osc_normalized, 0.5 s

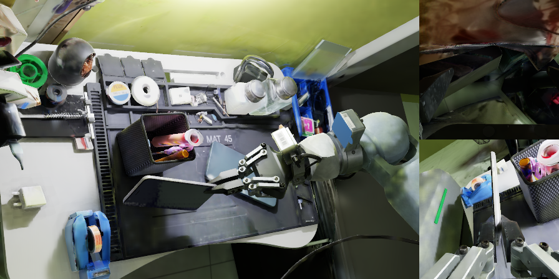R 250 -205 88, -14 88 -45, 92 -5 -38, 9. L 420 570 173, 50 -28 -82, -48 -88 1, 101. Camera 149 209 697, 23 -56 -80, -15 -83 54

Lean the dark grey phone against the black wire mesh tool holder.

[0.077, -0.026, -0.063, -0.128, -0.150, 0.171, 1.00, 0.000, 0.000, 0.000, 0.000, 0.000, 0.000, -1.00]
